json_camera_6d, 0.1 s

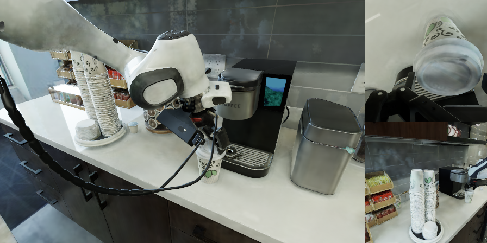R 88 74 591, 31 73 61, -57 -37 73, 88. Camera 478, -3 -88 -47
{"arm": {"position": [0.088, 0.074, 0.591], "rotation": [-0.758, 0.579, -0.300, -0.572, -0.370, 0.732], "gripper": 0.088}}

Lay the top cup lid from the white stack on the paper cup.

{"arm": {"position": [0.087, 0.073, 0.589], "rotation": [-0.759, 0.577, -0.302, -0.572, -0.368, 0.733], "gripper": 0.088}}
